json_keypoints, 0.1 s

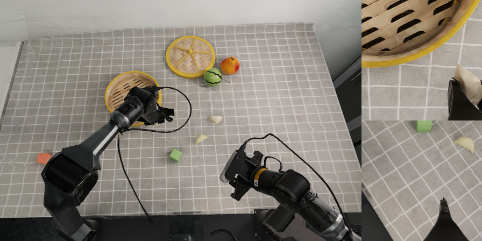R 149 -169 167, 35 33 -87, 81 -57 11, 40. L 357 63 85, 13 -9 -99, 6 -99 9, 19. Camera 28 -15 872, 38 -1 -92, -5 -100 -1
{"right": {"points": [106.6, -209.3, 272.4, 124.9, -152.4, 164.1, 173.5, -186.5, 170.9]}, "left": {"points": [342.3, 73.2, 203.4, 358.6, 43.7, 86.6, 356.1, 82.2, 83.0]}}

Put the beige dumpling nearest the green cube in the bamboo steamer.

{"right": {"points": [106.4, -209.1, 272.4, 124.9, -152.3, 164.0, 173.5, -186.5, 171.0]}, "left": {"points": [340.6, 73.1, 207.5, 357.5, 46.3, 90.5, 355.6, 79.2, 87.4]}}
